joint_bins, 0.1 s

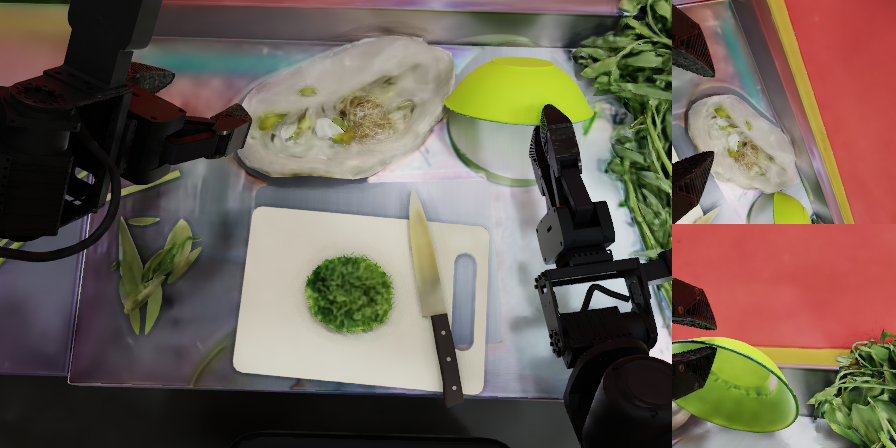R joints -11 -38 60 -100 -136 -42 26, 512 -156 143, 98 17 -5, -5 -1 -100, 16. L joints -32 63 -24 -124 104 63 41, 469 204 267, 58 -27 -77, -43 -90 0, 69. Camera 172 71 890, 27 1 -96, 3 -100 0

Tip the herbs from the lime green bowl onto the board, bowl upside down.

130 126 129 124 128 124 122 101 128 128 128 128 128 128 128 189
